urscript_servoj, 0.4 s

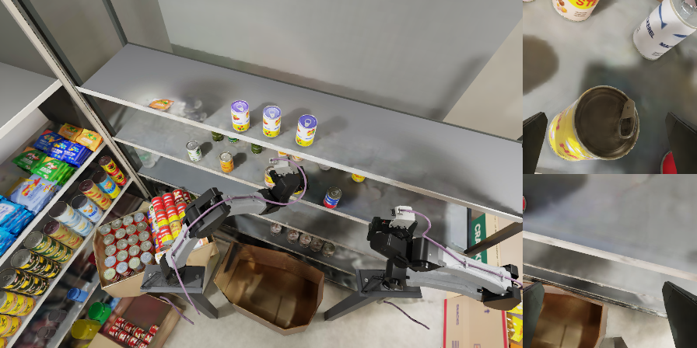R joints 71 28 33 -69 61 60, 156 -357 149, 90 -8 -43, -9 -100 0, 87. L joints -58 124 84 17 -37 -43, 382 -61 108, 90 -32 -31, -15 -87 47, 87. Camera -242 69 1100, 54 1 -84, 2 -100 0
servoj([1.2393, 0.4835, 0.5824, -1.2001, 1.0636, 1.0445]) # right
rq_move(0) # right
servoj([-1.0128, 2.1717, 1.4723, 0.3053, -0.6374, -0.7577]) # left
rq_move(1) # left

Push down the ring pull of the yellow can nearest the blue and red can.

servoj([-1.0124, 2.1992, 1.4946, 0.2971, -0.6393, -0.7508]) # left
rq_move(0) # left
